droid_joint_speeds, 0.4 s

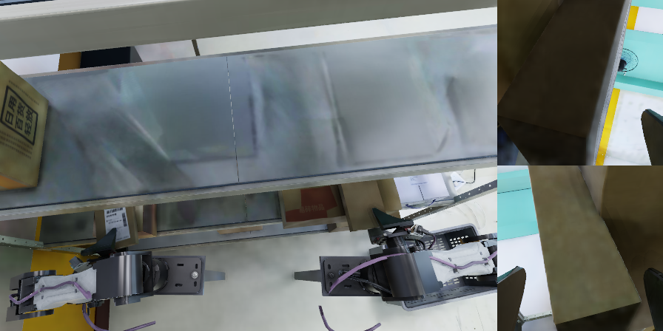R joints -81 207 99 12 -76 -5, 193 -389 -366, 96 18 -23, -23 -2 -97, 87. L joints 99 207 105 19 74 -7, 124 496 -372, 95 18 -27, 26 5 96, 87. Camera -2 8 696, 34 3 -94, 0 -100 -3

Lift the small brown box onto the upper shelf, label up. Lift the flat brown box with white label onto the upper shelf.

[0.00, 0.00, -0.02, 0.08, 0.00, 0.05, 0.00, 0.00, 0.00, 0.00, 0.00, 0.00, 0.00, 0.00]
